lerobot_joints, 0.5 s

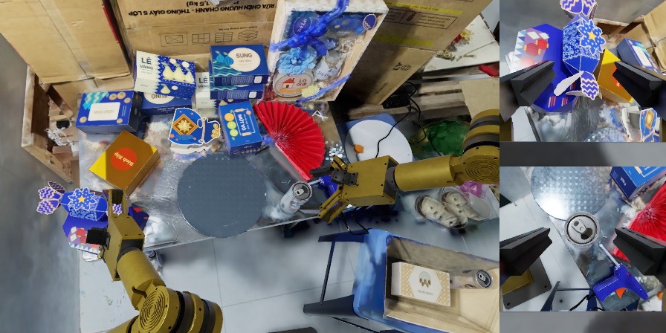R joints -146 -83 137 -63 144 52 -15, 553 -45 141, 20 43 -88, 91 -42 0, 83. L joints 43 88 -50 -96 20 127 -114, 550 429 115, 57 42 -71, 82 -26 51, 78. Camera 353 207 850, 36 -15 -92, -11 -99 12
{"right_j1.pos": -146.3, "right_j2.pos": -83.1, "right_j3.pos": 137.5, "right_j4.pos": -62.8, "right_j5.pos": 144.1, "right_j6.pos": 51.9, "right_j7.pos": -15.0, "right_grip.pos": 91, "left_j1.pos": 42.5, "left_j2.pos": 88.0, "left_j3.pos": -50.2, "left_j4.pos": -96.4, "left_j5.pos": 20.1, "left_j6.pos": 127.2, "left_j7.pos": -114.0, "left_grip.pos": 86}

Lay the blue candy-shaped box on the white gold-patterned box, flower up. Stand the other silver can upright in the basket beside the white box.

{"right_j1.pos": -151.0, "right_j2.pos": -85.6, "right_j3.pos": 137.1, "right_j4.pos": -58.8, "right_j5.pos": 143.9, "right_j6.pos": 50.2, "right_j7.pos": -15.9, "right_grip.pos": 67, "left_j1.pos": 45.7, "left_j2.pos": 84.6, "left_j3.pos": -51.9, "left_j4.pos": -93.0, "left_j5.pos": 18.7, "left_j6.pos": 119.1, "left_j7.pos": -115.0, "left_grip.pos": 68}
